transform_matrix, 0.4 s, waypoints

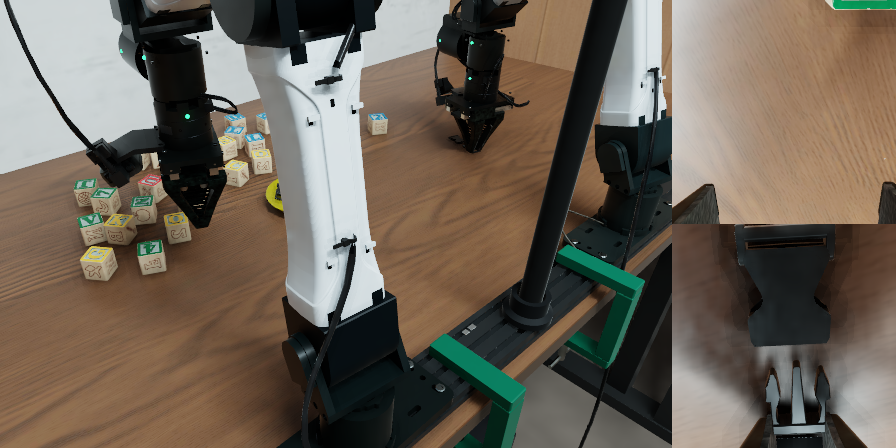R 304 -323 14, -4 0 -100, -26 -97 1, 18. L 316 217 100, -1 0 -100, 92 -39 -1, 54. Camera -212 458 456, 62 -54 -56, -65 -76 0
right matrix: 0.965 -0.258 -0.042 0.304 -0.258 -0.966 0.005 -0.323 -0.042 0.007 -0.999 0.014; gripper: 0.018
left matrix: 0.385 0.923 -0.006 0.316 0.923 -0.385 0.003 0.217 0.001 -0.007 -1.000 0.100; gripper: 0.054

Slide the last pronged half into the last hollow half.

right matrix: 0.965 -0.262 -0.019 0.308 -0.262 -0.965 0.025 -0.319 -0.025 -0.019 -1.000 0.008; gripper: 0.000
left matrix: 0.385 0.923 -0.007 0.316 0.923 -0.385 0.002 0.217 -0.001 -0.007 -1.000 0.099
